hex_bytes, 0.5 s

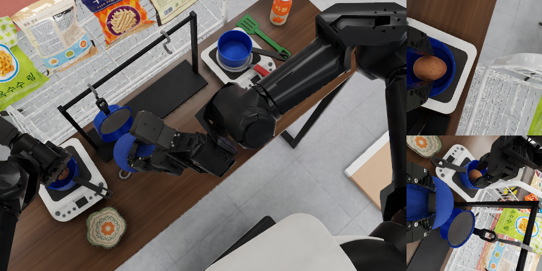R -156 856 250, -66 71 24, 34 0 94, 32. L -361 956 228, -21 97 13, 55 0 83, 39. Camera 1040, 0 95 32, 100 0 0

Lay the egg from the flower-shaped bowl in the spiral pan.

800800800800800800FFF8068047FF7FA7F780869D
